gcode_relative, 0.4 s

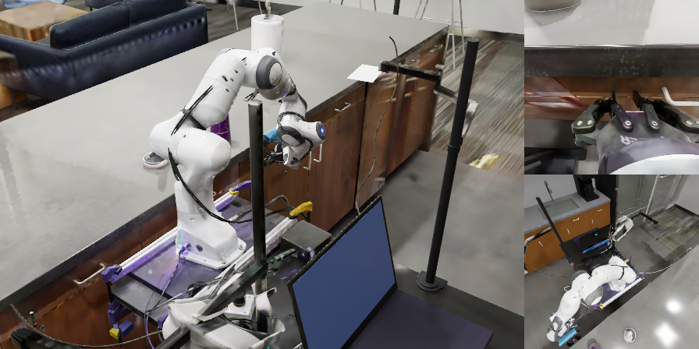R 590 195 -116, -4 76 -65, 100 2 -3, 45. Camera -980 -1005 1029, 68 52 -52, 61 -79 0

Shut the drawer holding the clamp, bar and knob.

G91 G1 X0.0 Y-0.2 Z0.0 A-0.2 B0.2 C-0.1 S45.2
